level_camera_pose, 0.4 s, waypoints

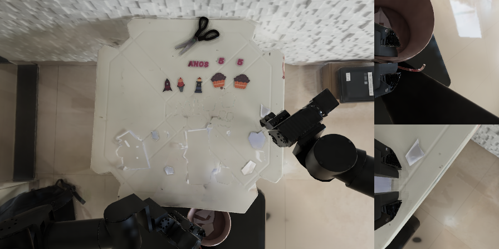R 210 864 42, 0 100 0, 58 0 -81, 23. L -17 931 -312, 47 72 -51, -56 -20 -80, 10. Camera 895, -5 100 7, 100 5 0
R553716260500600500558500419023 L496733172547572449444480420010

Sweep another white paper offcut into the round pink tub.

R553719261500600500558500419024 L496733172547571449444480420000
